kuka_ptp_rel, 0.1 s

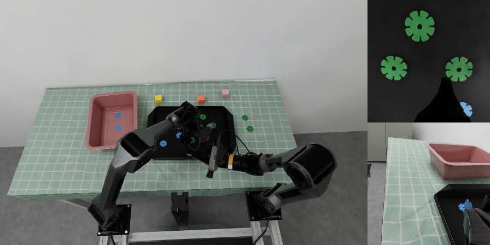R joints 28 89 -9 -44 -62 1, 181 -39 145, 34 89 -30, 94 -30 15, 1. L joints -46 128 -102 -2 65 78, 310 -33 45, 1 -3 -100, -83 56 -2, 47. Camera -111 20 932, 49 -3 -87, -8 -100 -1

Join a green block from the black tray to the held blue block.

R: PTP_REL {A1 -0.06, A2 -0.03, A3 0.04, A4 0.21, A5 -0.07, A6 -0.32}
R: GRIP(0.0)
L: PTP_REL {A1 -0.04, A2 -0.01, A3 -0.05, A4 0.04, A5 0.05, A6 -0.05}
L: GRIP(47.8)
